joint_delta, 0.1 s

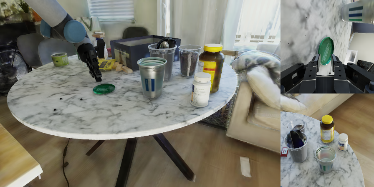R joints -187 -58 112 -122 -145 27, 479 -126 39, -32 -78 -53, -20 -49 85, 24. Camera 97 -648 273, 69 56 -46, 60 -79 -5

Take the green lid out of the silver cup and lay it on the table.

R512493485536505519501
